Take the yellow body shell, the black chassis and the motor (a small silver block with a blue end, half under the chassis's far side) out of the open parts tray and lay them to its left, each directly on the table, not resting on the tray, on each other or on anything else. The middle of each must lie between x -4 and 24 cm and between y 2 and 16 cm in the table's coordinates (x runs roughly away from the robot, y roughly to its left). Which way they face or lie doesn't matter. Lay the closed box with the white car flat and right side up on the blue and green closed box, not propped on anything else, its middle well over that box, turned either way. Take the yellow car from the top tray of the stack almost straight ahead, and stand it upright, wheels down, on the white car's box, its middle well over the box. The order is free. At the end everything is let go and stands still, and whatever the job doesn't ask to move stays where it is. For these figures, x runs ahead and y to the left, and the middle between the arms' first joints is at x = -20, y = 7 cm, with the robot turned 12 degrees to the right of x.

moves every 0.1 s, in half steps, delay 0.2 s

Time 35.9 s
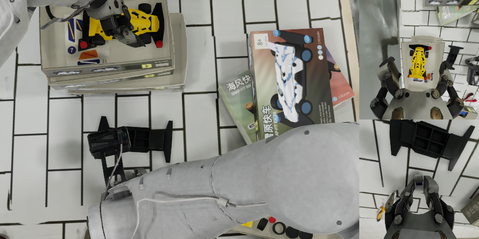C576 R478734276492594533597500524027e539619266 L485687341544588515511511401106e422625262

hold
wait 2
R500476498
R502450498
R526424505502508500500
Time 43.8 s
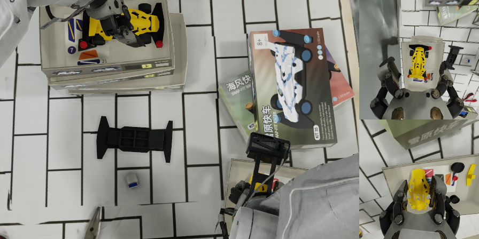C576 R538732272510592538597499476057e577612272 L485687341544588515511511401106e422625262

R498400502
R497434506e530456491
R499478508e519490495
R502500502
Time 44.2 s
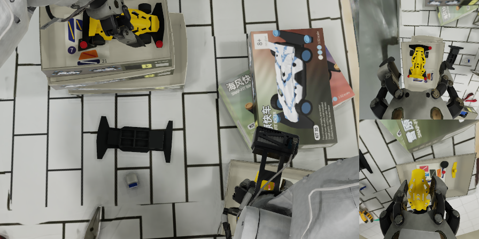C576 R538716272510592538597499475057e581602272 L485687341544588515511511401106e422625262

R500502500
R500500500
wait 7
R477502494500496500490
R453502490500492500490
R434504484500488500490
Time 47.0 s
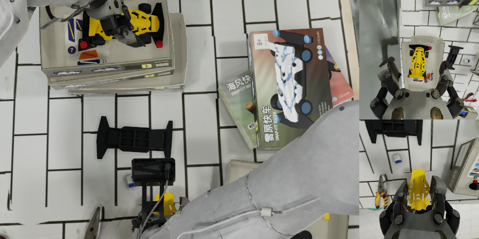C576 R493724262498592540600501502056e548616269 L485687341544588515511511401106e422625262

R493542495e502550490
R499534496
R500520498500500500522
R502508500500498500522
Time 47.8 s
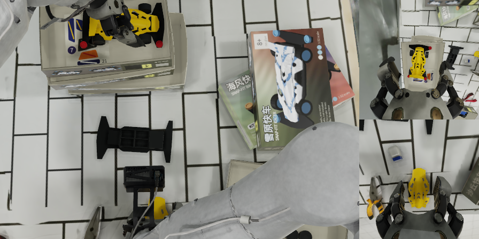C576 R490734261498592539600501503077e545626267 L485687341544588515511511401106e422625262

hold
R502474502
R504446503
R523420516492500501500
R548410527482500501500
R571412537484502501500
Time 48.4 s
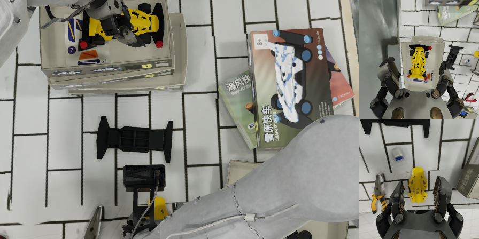C576 R491728261499593538600500503077e548621268 L485687341544588515511511401106e422625262

R581418535487500502500
R577438522496498501500e567404500
R566454516506498501500e536408490
R567462514509496497500
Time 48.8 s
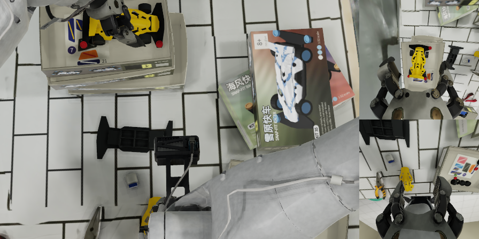C576 R506712266498596526600501503077e566605273 L485687341544588515511511401106e422625262

R547474510
R546476506504498501500e523446486
R556472504506496501500e528436479
R569466510508496499500
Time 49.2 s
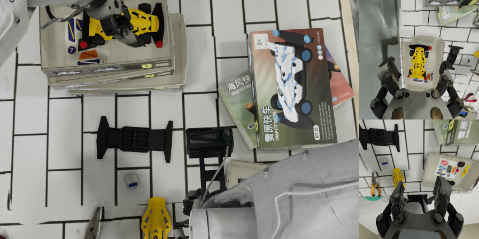C576 R517705268498596529600500505077e574592271 L485687341544588515511511401106e422625262

R548476506
R544478504504500501500
R544476504504498501500e527454474
R544476504504498501500e523452472
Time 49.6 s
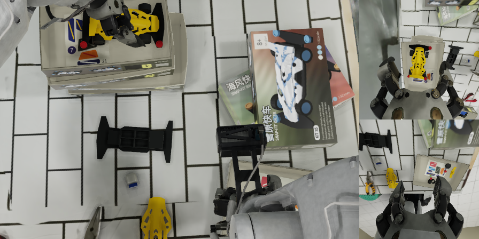C576 R528700269497594533600500507077e581582267 L485687341544588515511511401106e422625262

R537478507
R530484503
R518492503
R514492502502500500500
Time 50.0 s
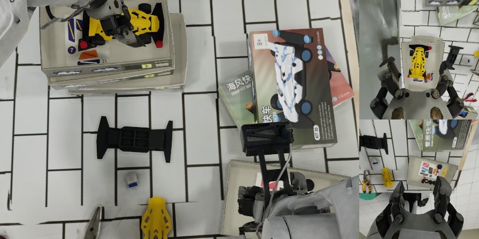C576 R536695269497594535600500509077e586575262 L485687341544588515511511401106e422625262

R514492500e500480488
R514492500502498500500e498478487
R513492504
R514494502
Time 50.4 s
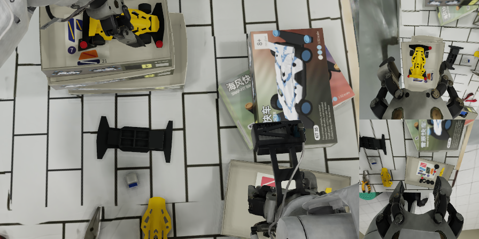C576 R539694270496593536600500509077e589572260 L485687341544588515511511401106e422625262

R514494502
R510494500
R502496500
hold
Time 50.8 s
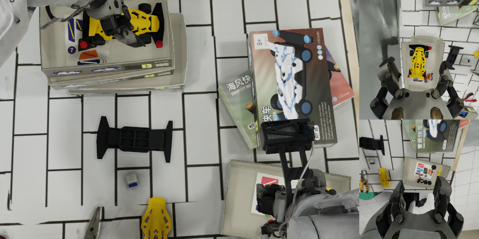C576 R542693270497593536600500510077e590570258 L485687341544588515511511401106e422625262

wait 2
L496526499501506506500
L492550499502512511500
L495540495499508506500
L496536497
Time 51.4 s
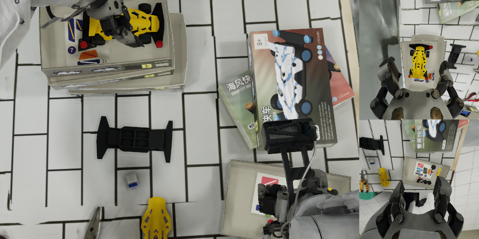C576 R542692270496593536600500510077e591570257 L484690342542589515507513401106e423626262

L498536502502502502500e505494505
L496538497e505492505
L492528499
L495522503
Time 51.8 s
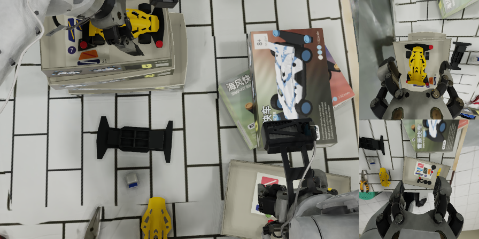C576 R542692270496593536600500510077e591570257 L484698341541590513504513401106e426626263

L499518504
L498518502
L498518500e509486508
L498518500e509484508
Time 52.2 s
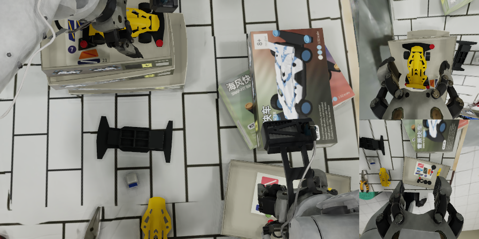C576 R542692270496593536600500510077e591570257 L484701342541590514504513401106e427626263

L491516503
L495512503
L500506500
L500504500
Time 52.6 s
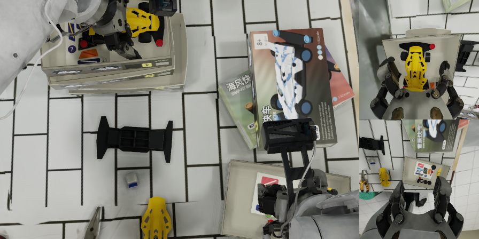C576 R542692270496593536600500510077e591570257 L484705342540590513504513401106e428625264

hold
hold
hold
hold
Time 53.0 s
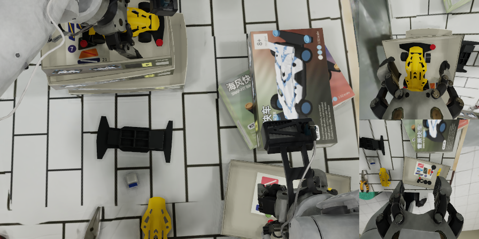C576 R542692270496593536600500510077e591570257 L484705342540590514504513401106e429625264

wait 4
L500500502500506500482
L501500504500510500482
L499500504500506502460
L499498504500500502460
L499498504500500500460
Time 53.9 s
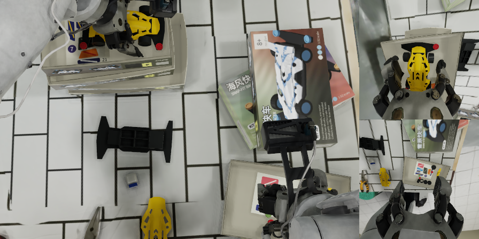C576 R542692270496593536600500510077e591570257 L484706342541591511500513401087e431625265

L497498504500500500460
L498498502500500500460
L498480502
L498464502
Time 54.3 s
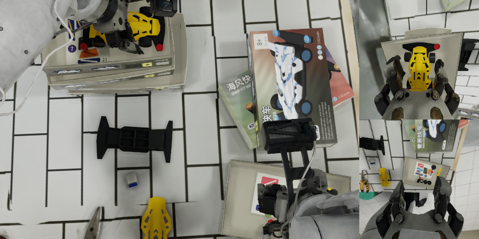C576 R542692270496593536600500510077e591570257 L484706342541591511499512401082e432624265

L499438504
L502422502
L502428502
L500444502
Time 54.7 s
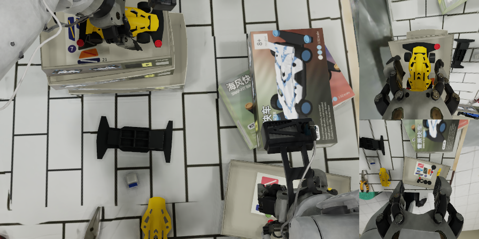C576 R542692270496593536600500510077e591570257 L484698342541591510500511401082e429620266

L500470502
L500486502
L500496500
L502496502
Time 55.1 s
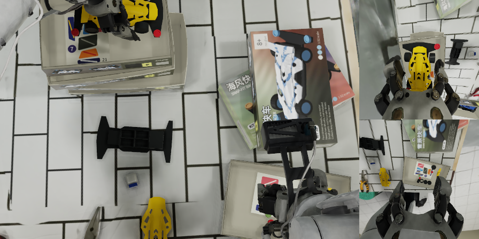C576 R542692270496593536600500510077e591570257 L484689342541591511499512401082e426615266

L502496502
L502496502
L500496502
L500496502
L500496502
L500496502
L502496502
L502496502
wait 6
R511502498496506501500 L523498494500494500490
R521504496494514501500 L545498486500490500490
R529506497492518501500 L563498477500490500490
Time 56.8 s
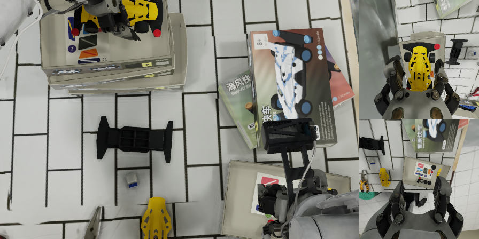C576 R542692270496593536600501509077e591570257 L484689342541591512501512401082e426615266

R531506495491520503500 L569498476500488500490
R533506496491522503500 L574498474500488500490
R521504496494514501500 L546498484
R521504496494514501500 L546498482500494500490
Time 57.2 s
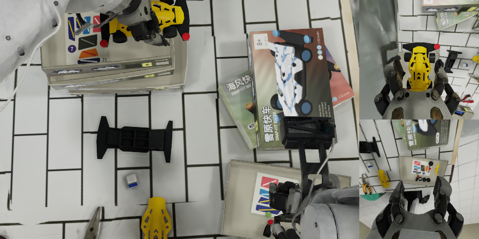C576 R548694269499595531600502497077e596570255 L496688339539591516511513401082e427615266

R530506493490518500500 L556500482500486500490
R534508494490520500500 L578498471498488498490
R523504498494514501500 L550500480498494500490
R523504496494514501500 L548500482498494500490
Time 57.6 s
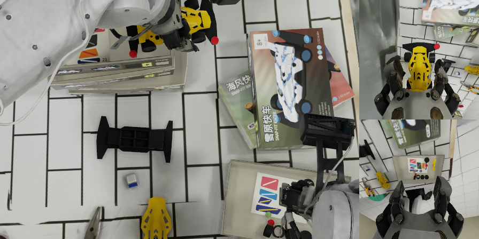C576 R553695268502597525599502485077e600570253 L507688336537591520519513403082e431615267

R530506493492518501500 L558500482500486500490
R536506492489522502500 L574500474500486500490
R525504496492516501500 L551500479498494500490
R523504498494514499500e510496492 L548500480498492500490
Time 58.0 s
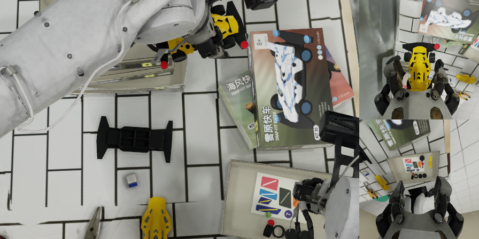C576 R558696266503598519597502474077e604571251 L519687333535591523527513405082e437616268

R527506495492516501500 L556500484500486500490
R532506493491520503500 L574500473498488498490
R521504496494514501500 L548502482498492500490
R515502497496508499500 L545504486500490500490
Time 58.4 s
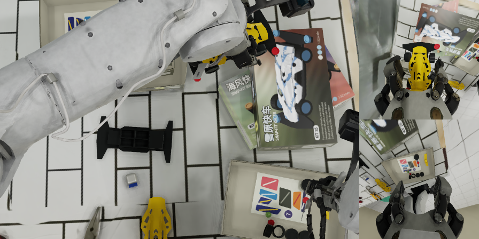C576 R563697265504599513593501463077e607571249 L530687329534591526535513407082e445617269

R513502496496508499500 L555506485500484500490
R515504497496510501500 L572508474498484500490
R511502498496506501500 L548506482498490500490
R506500499e494492501 L541522485498494500490
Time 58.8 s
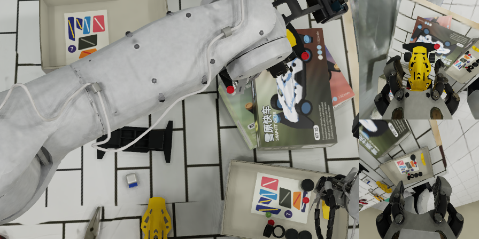C576 R566697265504599510590501457077e610571247 L542687326531591529543513411082e454618268

Re489492502 L545538488500492500490
L556548480500492500490
L533532488
L518544493
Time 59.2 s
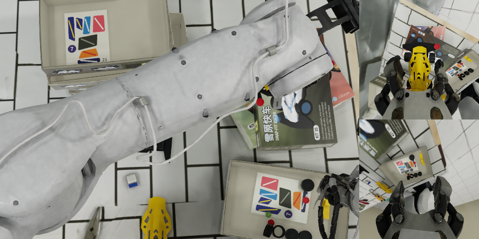C576 R566697265504600509590500456077e609570247 L552692323530590531549513414082e465621266

L514562499
L520576489
L511548494
L505540497
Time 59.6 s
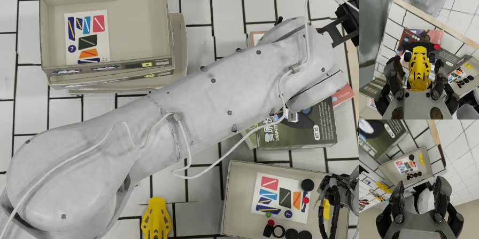C576 R567697265504600508590500455077e609570247 L558701321530590531550513414082e473625262

L506546499
L503548494
L499538496
L496520499498500502525
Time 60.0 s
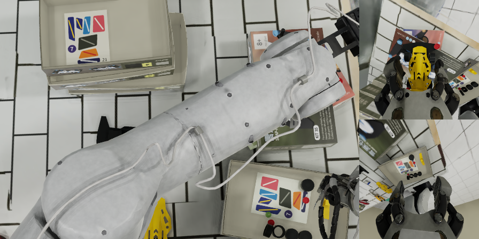C576 R567697265504600508589500455077e609570247 L560710321530590531550513414082e479629258

L498510498498500500525
L498504500500500500521
L498504500500500500505
hold
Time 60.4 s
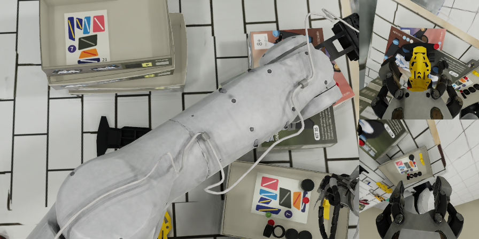C576 R567697265504600508589500455077e609570247 L560713321530591531550513414103e482630256

hold
L498504498
L498480498
L498456500
L491434503
L481430503
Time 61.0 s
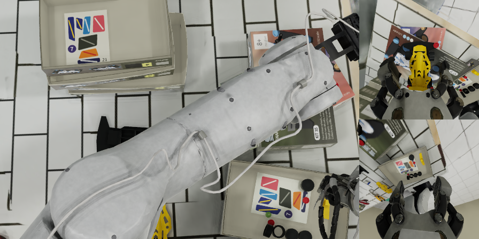C576 R567697265504600508589500455077e609570247 L559711320529591530550513414105e480629257

L479432502e451490524
L475436502e450492520
L472438499
L463438504
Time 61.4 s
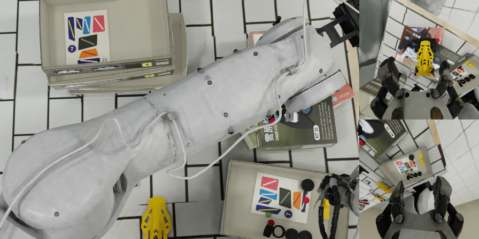C576 R567697265504600508589500455077e609570247 L555698321529591531549514414105e470625263

L467440504
L473450501
L479460502
L482468501
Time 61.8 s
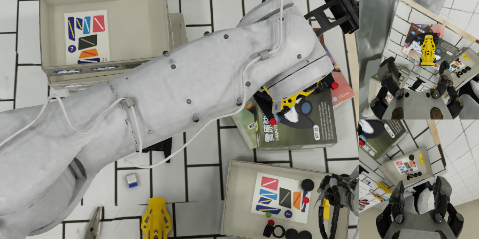C576 R567697265504600508589500455077e609570247 L548686321529591530550513414105e460622267

L486474501
L492482501
L492486501
L492486501
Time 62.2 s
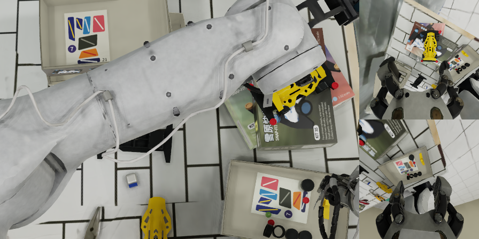C576 R567697265504600508589500455077e609570247 L545681322529591531550513414105e456620268

L492486501
L492486501
L492486501
L492486501
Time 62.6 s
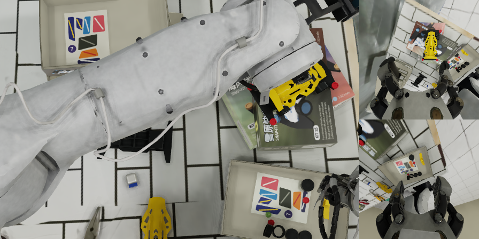C576 R567697265504600508589500455077e609570247 L543678322530591531550513414105e454619268

L496492499
hold
hold
hold
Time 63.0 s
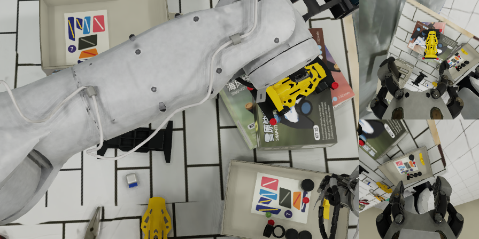C576 R567697265504600508589500455077e609570247 L542676322530591531550513414105e453618268

hold
hold
hold
hold
